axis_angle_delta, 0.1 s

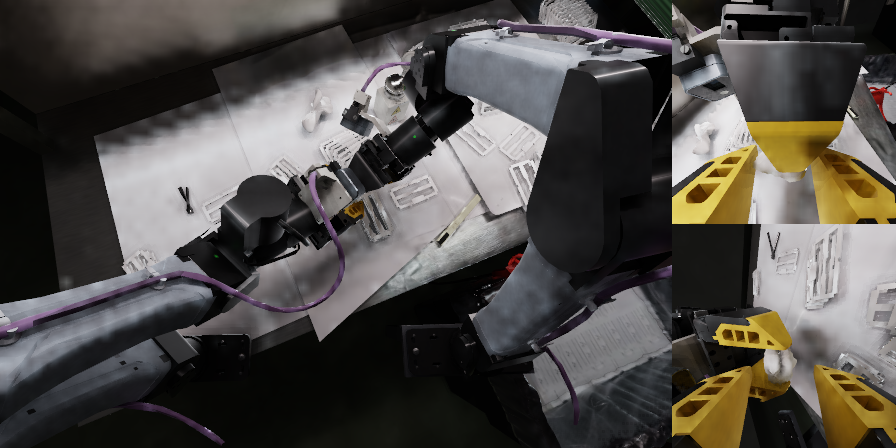R 254 -48 118, -38 74 -56, 45 -38 -81, 59. L 248 -35 115, 57 -72 -39, -81 -56 -16, 47. Camera 55 -13 573, 29 -1 -96, -3 -100 0

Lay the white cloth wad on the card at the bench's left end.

right position: 2.2 -3.9 1.2; rotation: -0.69 -0.71 -0.17 5.9; gripper: 5.9
left position: -1.0 2.7 -0.4; rotation: 0.59 0.76 0.28 8.1; gripper: 4.2
